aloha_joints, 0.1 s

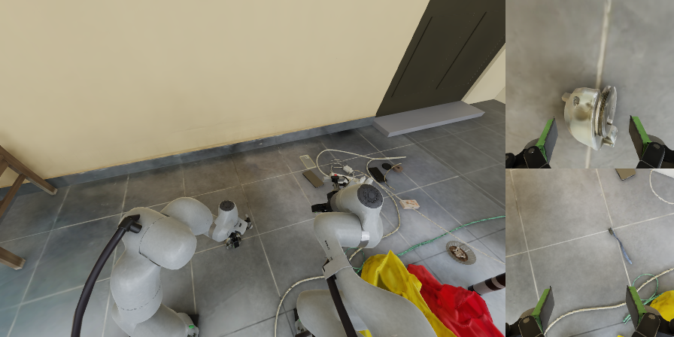R joints -3 -63 -7 -160 -4 124 -7, 347 -360 399, 46 -1 -89, 2 -100 2, 88. L joints -31 16 0 -143 0 158 38, 407 70 32, 0 0 -100, -93 -38 0, 88. Camera -123 -32 1154, 70 -3 -72, -5 -100 -1
[-0.533, 0.284, 0.008, -2.491, 0.008, 2.765, 0.665, 1.00, -0.054, -1.092, -0.122, -2.791, -0.063, 2.170, -0.122, 1.00]

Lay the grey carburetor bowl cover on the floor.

[-0.537, 0.325, 0.010, -2.467, 0.011, 2.784, 0.640, 0.95, -0.054, -1.092, -0.122, -2.791, -0.063, 2.170, -0.122, 1.00]
